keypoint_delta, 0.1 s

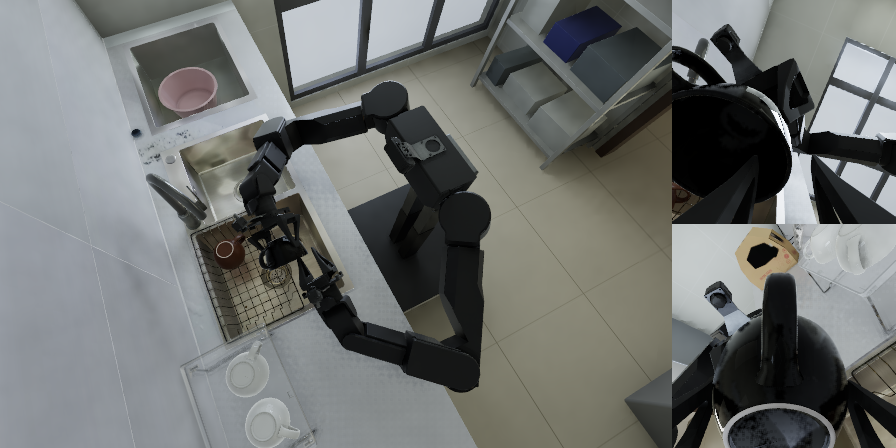R -135 791 263, 41 31 -86, -72 69 -9, 99. L -73 793 246, -49 -27 83, 85 -37 38, 40. Base. Camera 1221, 0 92 39, 100 0 0

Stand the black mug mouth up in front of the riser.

R500500500471528497529472504 L498498504496501498504498501 B500500500
